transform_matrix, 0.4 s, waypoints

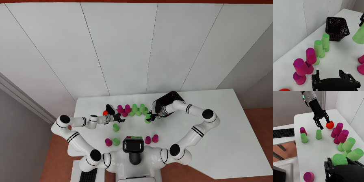R 336 -117 275, 14 58 -80, 97 -23 -1, 45. L 373 109 218, 38 -50 -78, -80 -60 0, 61. Camera -153 -14 1431, 54 -2 -84, -6 -100 -2
right matrix: 0.192 0.972 0.135 0.336 0.778 -0.235 0.582 -0.117 0.598 -0.006 -0.802 0.275; gripper: 0.045
left matrix: 0.472 -0.797 0.377 0.373 -0.619 -0.604 -0.502 0.109 0.628 0.003 -0.778 0.218; gripper: 0.061

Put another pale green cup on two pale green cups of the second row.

right matrix: 0.234 0.957 0.174 0.440 0.762 -0.291 0.579 -0.074 0.604 -0.003 -0.797 0.298; gripper: 0.034
left matrix: 0.552 -0.711 0.435 0.260 -0.560 -0.703 -0.439 0.215 0.618 -0.001 -0.786 0.190; gripper: 0.062
